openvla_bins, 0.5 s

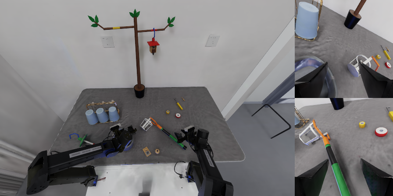R 230 249 838, -50 -17 85, 87 -15 48, 61. L -136 203 782, 7 -31 95, 89 -40 -20, 61. Camera 880, 1 -68 -73

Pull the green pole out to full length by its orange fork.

120 131 134 111 105 115 150 170 128 138 117 148 103 147
